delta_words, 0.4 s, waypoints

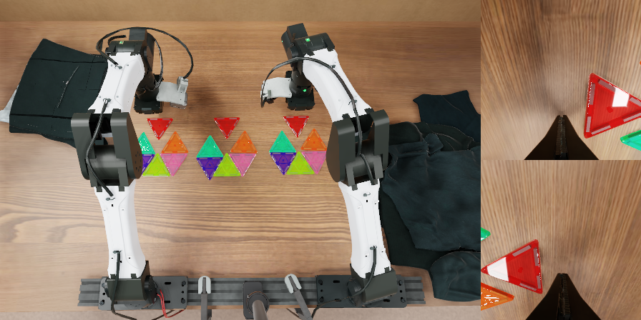R 151 869 455, 1 100 0, -2 0 100, 4. L -230 880 449, 0 100 -1, 1 -1 -100, 3. Camera 899, 0 95 32, 100 0 0

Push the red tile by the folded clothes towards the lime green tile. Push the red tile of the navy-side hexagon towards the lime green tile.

R right 4 down 11 ccw 1 open 1 L right 7 down 2 tipaway 0 close 1
